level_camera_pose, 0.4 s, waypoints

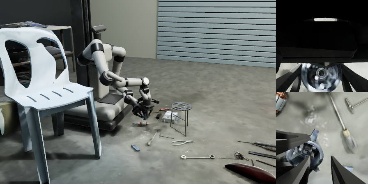R 63 779 1627, 0 100 -1, 64 -1 -77, 32. L 50 790 1651, 56 47 -68, -77 0 -64, 56. Camera 937, 0 34 94, 100 0 0
R516695657500600499564499423032 L513698663556547432423500436056

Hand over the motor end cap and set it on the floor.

R516696656500600500564500423000 L513698663557547433424500435045
